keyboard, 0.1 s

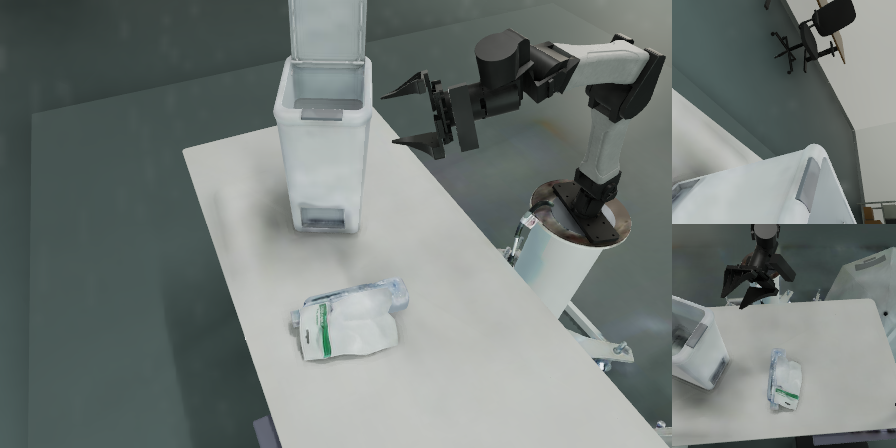R 96 468 680, -94 33 3, -28 -87 41, 74. Camera 842, 0 73 68, 100 0 0

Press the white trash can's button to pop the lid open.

-
